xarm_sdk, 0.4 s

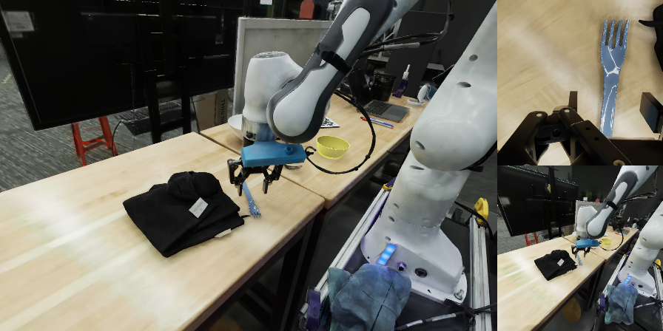R 350 111 35, 2 -1 -100, 63 78 0, 65. Camera 42 587 458, 48 -70 -52, -80 -60 7
arm.set_servo_cartesian([350.1, 110.5, 35.1, 179.9, 1.2, 140.9])
arm.set_gripper_position(622)

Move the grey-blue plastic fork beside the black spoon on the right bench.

arm.set_servo_cartesian([352.7, 114.3, 15.2, 179.9, 0.0, 140.6])
arm.set_gripper_position(624)
